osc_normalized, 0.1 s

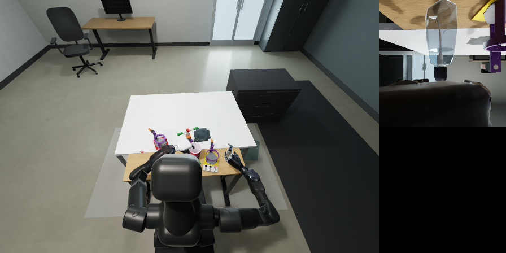R 464 -333 139, 94 1 -34, -1 100 0, 58, tips -55 85 167, -60 158 180, -50 91 113, -69 94 108, -86 95 101. L 471 -27 152, 14 -24 -96, 46 -85 27, 43, tips -5 114 152, -4 178 160, 16 107 102, 27 112 103, 43 113 105. Camera -95 -35 1141, 63 1 -78, 2 -100 0

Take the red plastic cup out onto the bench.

[0.000, 0.000, 0.000, 0.000, 0.000, 0.000, -0.49, 0.000, 0.000, 0.000, 0.000, 0.000, 0.000, 0.000, 0.000, 0.000, 0.000, 0.000, 0.000, 0.000, 0.000, 0.000, 0.001, 0.002, 0.044, 0.000, 0.000, 0.000, -0.14, 0.000, 0.000, 0.000, 0.000, 0.000, 0.000, 0.000, 0.000, 0.000, 0.000, 0.000, 0.000, 0.000, 0.000, 0.000]
